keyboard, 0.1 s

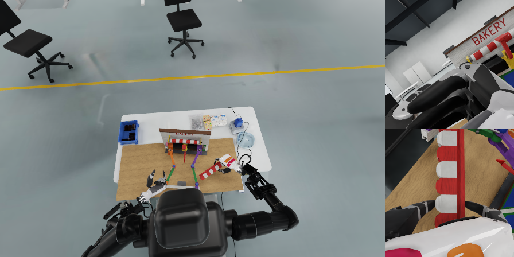R 156 1115 334, -62 77 -14, -53 -29 79, 39, tips -25 115 190, -27 173 197, -32 130 140, -50 131 137, -69 135 136. L -200 1035 284, 3 -19 98, 82 57 9, 48, tips 26 114 192, 27 179 197, 33 132 138, 50 134 137, 68 137 134. Camera 1314, 0 87 49, 100 0 0

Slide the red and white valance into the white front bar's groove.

R> a18 r14 w5 i4 q3 j2 x39 L> a1 f1 s1 z6
